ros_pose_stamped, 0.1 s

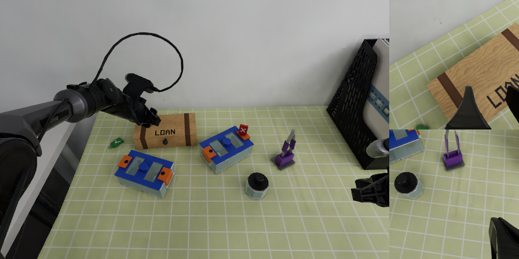R 222 -278 165, 56 6 -82, 11 -99 0, 0. L 484 190 111, 52 -28 -81, -53 -85 -5, 40. Camera 13 42 567, 67 2 -74, 0 -100 -3
right_pose: {position: {x: 0.2224, y: -0.2779, z: 0.1646}, orientation: {x: -0.954, y: -0.051, z: -0.296, w: 0.017}}
right_gripper: {position: 0.0000}
left_pose: {position: {x: 0.4839, y: 0.1904, z: 0.1109}, orientation: {x: 0.912, y: -0.270, z: 0.304, w: 0.061}}
left_gripper: {position: 0.0399}

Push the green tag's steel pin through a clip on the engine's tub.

right_pose: {position: {x: 0.2223, y: -0.2779, z: 0.1645}, orientation: {x: -0.954, y: -0.051, z: -0.296, w: 0.017}}
left_pose: {position: {x: 0.4758, y: 0.2259, z: 0.1224}, orientation: {x: 0.915, y: -0.296, z: 0.267, w: 0.059}}
left_gripper: {position: 0.0407}
